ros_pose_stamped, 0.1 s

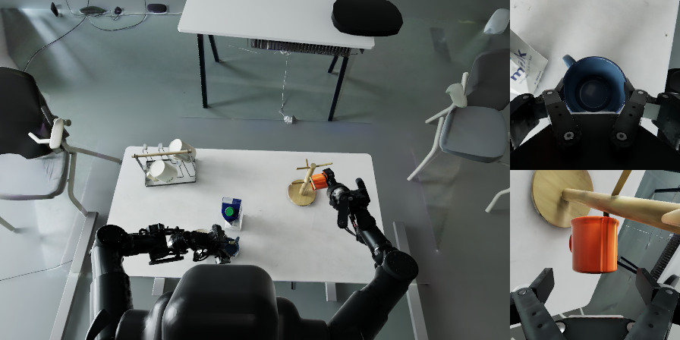R 554 -331 181, 65 6 -76, 69 37 62, 88. L 305 36 56, 16 -56 -81, -96 -29 0, 67. Camera 19 -46 1272, 47 1 -88, 6 -100 2
right_pose: {position: {x: 0.5537, y: -0.3309, z: 0.1807}, orientation: {x: 0.516, y: 0.784, z: 0.218, w: 0.268}}
right_gripper: {position: 0.0882}
left_pose: {position: {x: 0.3048, y: 0.0359, z: 0.0563}, orientation: {x: 0.764, y: -0.569, z: 0.243, w: 0.183}}
left_gripper: {position: 0.0668}

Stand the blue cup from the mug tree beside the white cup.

right_pose: {position: {x: 0.5538, y: -0.3310, z: 0.1809}, orientation: {x: 0.517, y: 0.784, z: 0.217, w: 0.268}}
right_gripper: {position: 0.0888}
left_pose: {position: {x: 0.3050, y: 0.0357, z: 0.0551}, orientation: {x: 0.764, y: -0.570, z: 0.241, w: 0.184}}
left_gripper: {position: 0.0254}
